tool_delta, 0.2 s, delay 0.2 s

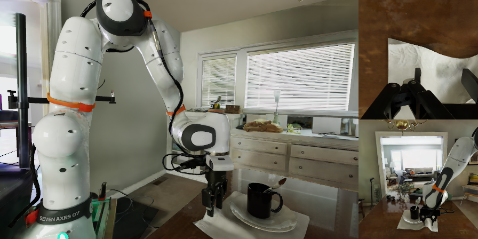R 133 370 594, 1 100 -1, 65 1 76, 60. Camera 410, 0 8 100, 100 -2 0

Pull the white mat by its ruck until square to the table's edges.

R502509518500501503460
